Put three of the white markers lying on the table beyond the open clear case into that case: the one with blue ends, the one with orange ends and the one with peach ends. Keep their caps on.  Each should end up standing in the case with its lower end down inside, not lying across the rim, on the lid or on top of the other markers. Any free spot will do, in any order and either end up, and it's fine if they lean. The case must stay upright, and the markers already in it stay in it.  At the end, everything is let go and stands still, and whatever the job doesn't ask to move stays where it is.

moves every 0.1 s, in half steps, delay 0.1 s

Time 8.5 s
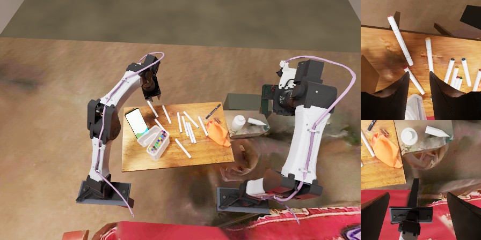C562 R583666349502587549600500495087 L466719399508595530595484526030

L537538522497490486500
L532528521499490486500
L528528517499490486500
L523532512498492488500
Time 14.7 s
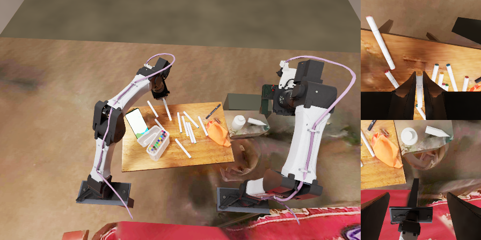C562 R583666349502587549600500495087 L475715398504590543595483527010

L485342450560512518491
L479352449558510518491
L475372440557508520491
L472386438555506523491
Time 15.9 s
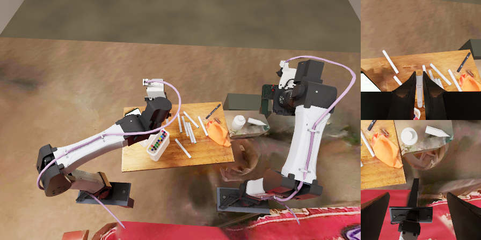C562 R583666349502587549600500495087 L480672366512530595599487491009

L454472449535492524491
L453486456527490528491
L460490459526492522491
L463492456526494520491
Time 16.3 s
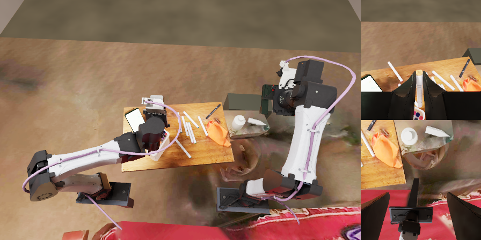C562 R583666349502587549600500495087 L480669358513510599599494488009

L463492462520494521491
L463500474512492520491
L469504483507492515491
L472506489504494509491
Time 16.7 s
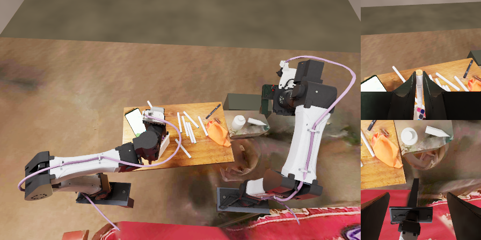C562 R583666349502587549600500495087 L478670352513502599599501487009

L476506490503494506491
L480504489
L482504489
L482500489
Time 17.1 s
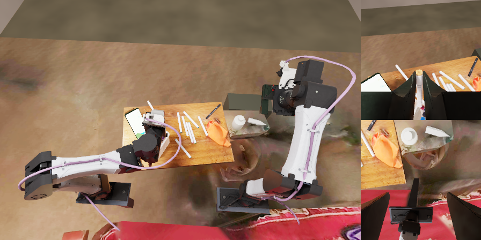C562 R583666349502587549600500495087 L477673352512501599599504488009

L482498491
L484492493
L485492495
L485492495
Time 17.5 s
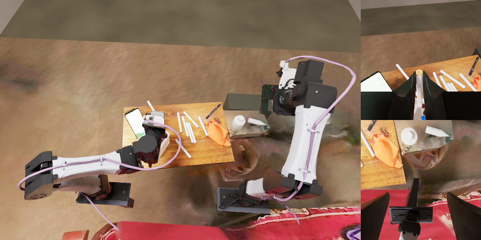C562 R583666349502587549600500495087 L477674351512501599599504488009

L485492495
L485492495
L485492495
L485490495
L489490496
L493494497
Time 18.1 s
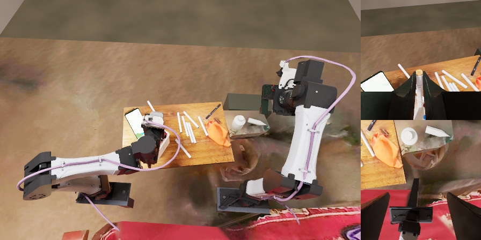C562 R583666349502587549600500495087 L475673351511500599599505489009

hold
hold
hold
L499504496
L503508493
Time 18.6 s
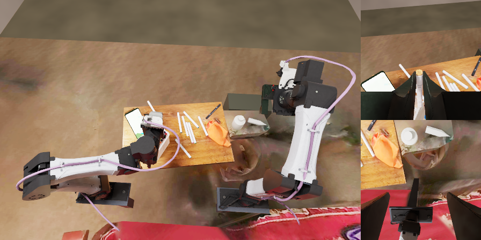C562 R583666349502587549600500495087 L475673351510500599599505490009

L504512491
L504516491
L503516495
L502520498
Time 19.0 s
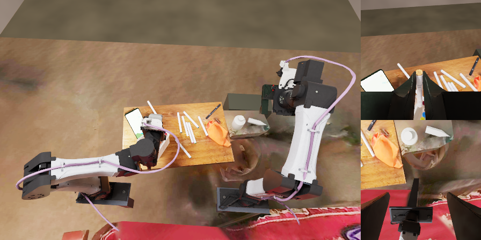C562 R583666349502587549600500495087 L475674349511499599599503489009

L502522500
L504524499
L504526501
L506528501
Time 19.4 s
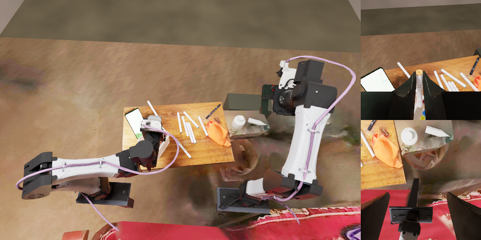C562 R583666349502587549600500495087 L475675349510499599599502490009

L506526501
L506528501
L506526499
L506526499
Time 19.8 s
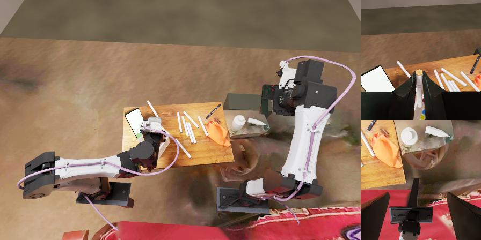C562 R583666349502587549600500495087 L475678348510499599599502490009

L506528501
L506528501
L506528501
L506528499
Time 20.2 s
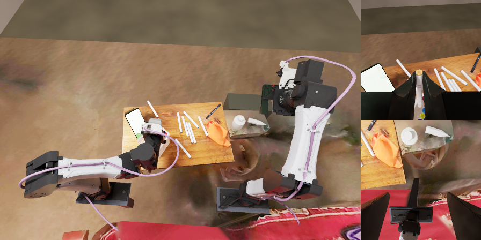C562 R583666349502587549600500495087 L475680348510499599599502490009

L506528499
L506526499
L504528501
L504528501
